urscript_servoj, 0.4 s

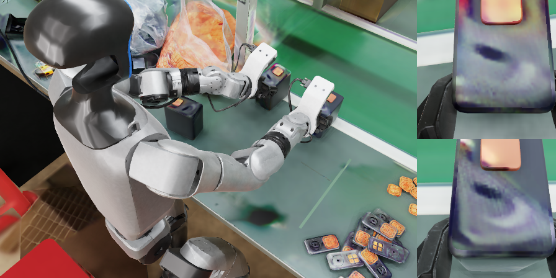R joints -51 -19 28 55 44 13 -5, 479 -148 77, 89 7 -46, 8 -100 -1, 55. L joints -62 2 -38 56 -55 23 35, 462 9 78, 82 -1 -57, -1 -100 1, 56. Camera -194 -421 825, 44 43 -79, 70 -71 0
servoj([-0.8914, -0.3248, 0.4836, 0.9577, 0.7694, 0.2322, -0.0930]) # right
rq_move(87) # right
servoj([-1.0825, 0.0316, -0.6573, 0.9750, -0.9671, 0.3966, 0.6179]) # left
rq_move(86) # left

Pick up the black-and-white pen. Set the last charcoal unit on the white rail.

servoj([-0.9000, -0.3242, 0.4876, 0.9598, 0.7663, 0.2560, -0.0894]) # right
rq_move(1) # right
servoj([-1.0887, 0.0245, -0.6721, 0.9797, -0.9549, 0.3950, 0.6019]) # left
rq_move(0) # left
